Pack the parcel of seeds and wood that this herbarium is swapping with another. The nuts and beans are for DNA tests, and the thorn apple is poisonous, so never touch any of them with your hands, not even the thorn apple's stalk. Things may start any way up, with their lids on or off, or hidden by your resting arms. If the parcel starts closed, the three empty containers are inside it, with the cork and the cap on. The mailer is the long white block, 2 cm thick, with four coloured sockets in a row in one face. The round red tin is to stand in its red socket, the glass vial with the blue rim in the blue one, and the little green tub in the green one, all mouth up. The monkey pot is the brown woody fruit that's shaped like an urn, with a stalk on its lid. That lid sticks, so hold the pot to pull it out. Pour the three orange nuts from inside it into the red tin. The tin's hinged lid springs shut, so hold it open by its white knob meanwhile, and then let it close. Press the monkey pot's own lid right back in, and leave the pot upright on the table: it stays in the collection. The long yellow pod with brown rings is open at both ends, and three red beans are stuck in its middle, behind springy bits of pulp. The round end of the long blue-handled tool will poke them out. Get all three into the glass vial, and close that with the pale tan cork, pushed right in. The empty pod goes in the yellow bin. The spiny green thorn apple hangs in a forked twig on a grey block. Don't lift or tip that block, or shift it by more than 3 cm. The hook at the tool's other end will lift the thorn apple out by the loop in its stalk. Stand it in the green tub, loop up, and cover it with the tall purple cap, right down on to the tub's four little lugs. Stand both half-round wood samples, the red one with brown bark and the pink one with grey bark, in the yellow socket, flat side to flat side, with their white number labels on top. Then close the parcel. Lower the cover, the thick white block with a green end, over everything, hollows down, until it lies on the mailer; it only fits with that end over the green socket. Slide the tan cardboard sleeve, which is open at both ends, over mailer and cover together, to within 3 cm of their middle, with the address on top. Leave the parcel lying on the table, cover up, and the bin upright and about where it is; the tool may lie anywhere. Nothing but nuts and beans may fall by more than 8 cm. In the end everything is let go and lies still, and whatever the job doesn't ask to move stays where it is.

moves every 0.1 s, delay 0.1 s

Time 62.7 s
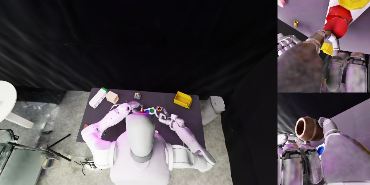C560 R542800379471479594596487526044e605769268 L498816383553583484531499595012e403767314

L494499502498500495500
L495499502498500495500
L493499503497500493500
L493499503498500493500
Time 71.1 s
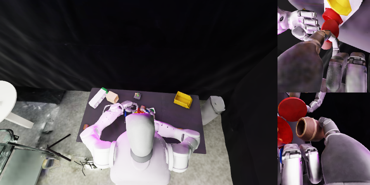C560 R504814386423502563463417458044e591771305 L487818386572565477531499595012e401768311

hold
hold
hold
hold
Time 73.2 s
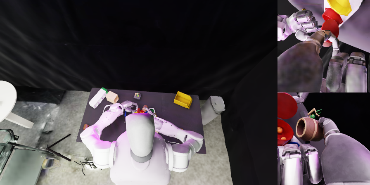C560 R511814387430500572489401490044e596770300 L487818386572565477531499595012e401768311

R509479498481507530490e513495486
R507473498484505530490e512494486
R506471498487504528490e511494487
R505471499490503523490e509495490
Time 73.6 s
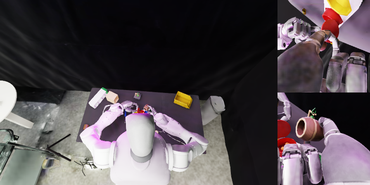C560 R514805386439492579533407516044e601768294 L487818386572565477531499595012e401768311

R504476500493502517490e507496493
R502485500496501510490e504497496
R501494500499501504490e501499498
hold
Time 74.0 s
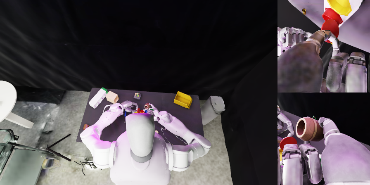C560 R516797386443487581552418523044e603767292 L487818386572565477531499595012e401768311

hold
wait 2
R501506498497500502490e501500499
R505520491488500506490e502500494
R510535481478501512490e503501488
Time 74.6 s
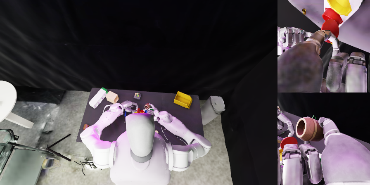C560 R516799385444489582555421527044e604767290 L487818386572565477531499595012e401768311

R514543473471502517490e504501483
R516543469468504521490e505500481
R518536469468506524490e505499481
R518528471470508525490e505499481
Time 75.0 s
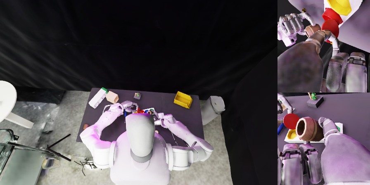C560 R523819372448513584576464553044e606767283 L487818386572565477531499595012e401768311

R518519477475509523490e504498484
R515511484482508518490e504498487
R510506492490505511490e502498493
R504502497496502504490e501499497
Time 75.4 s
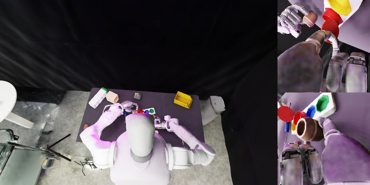C560 R529824365452523585587498550044e607766278 L487818386572565477531499595012e401768311

hold
hold
hold
hold
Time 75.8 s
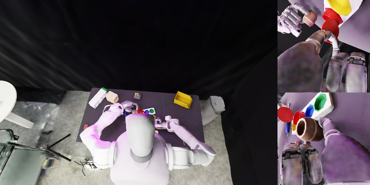C560 R530825365453524585587501549044e607766277 L487818386572565477531499595012e401768311

R500502499
R500504500
R500504500
R500504500
R500504500e502496506
R499503500e503495507
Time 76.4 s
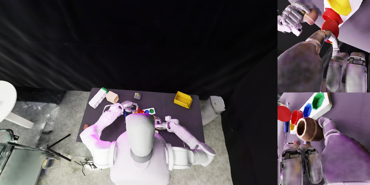C560 R530827364452525584587501549044e607767278 L487818386572565477531499595012e401768311

R500503501
R500503500
R500503500
R500504500
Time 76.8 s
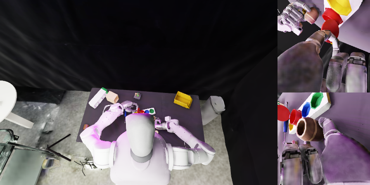C560 R530828364452525584587501549044e607766279 L487818386572565477531499595012e401768311

R500504500
R500504500
R499504500
R499503500e501497505
